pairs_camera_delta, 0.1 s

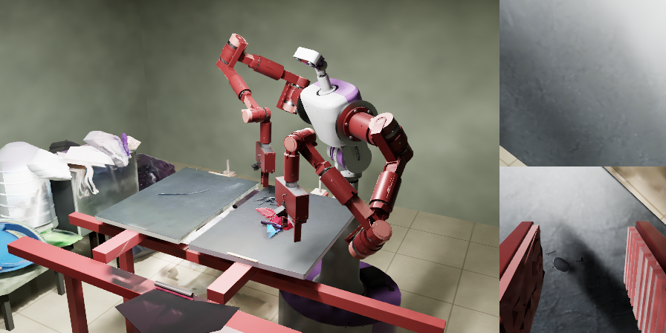R 63 68 2043, -1 94 35, -20 -34 92, 27. L 132 207 1567, 2 93 36, -34 -33 88, 92. Camera 810, 0 -94 -34

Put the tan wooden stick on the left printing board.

R: position x=-68 y=-17 z=+30 rotation rx=+0.0 ry=+8.0 rz=+4.4 grip=+1 | L: position x=+2 y=+1 z=+0 rotation rx=+0.0 ry=+0.1 rz=+0.0
